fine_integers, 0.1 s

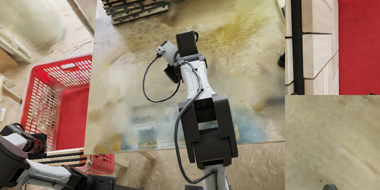R 440 -69 104, 40 49 -78, 77 -64 -1, 0. L 130 500 -14, 10 36 -93, 97 16 17, 50. Camera -4 -213 857, 39 29 -88, 12 -96 -26
44025,-6863,10354,-24628,-11435,-8708,0,12998,50010,-1404,-18684,-22670,-5247,4974

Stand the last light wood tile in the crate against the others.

done
